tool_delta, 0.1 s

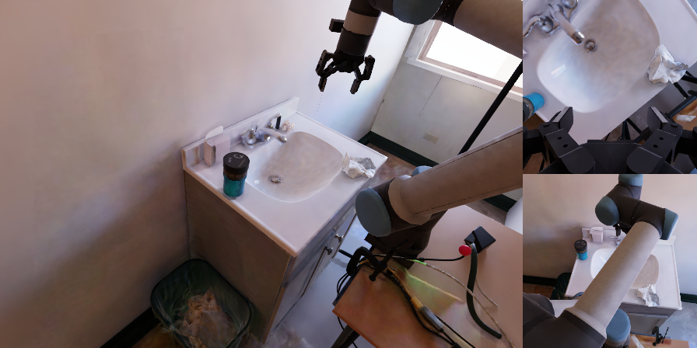R 251 309 741, -2 100 3, 99 1 11, 85. Camera 626, 8 65 75, 99 -12 0

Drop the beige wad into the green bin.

R513497505500500508500
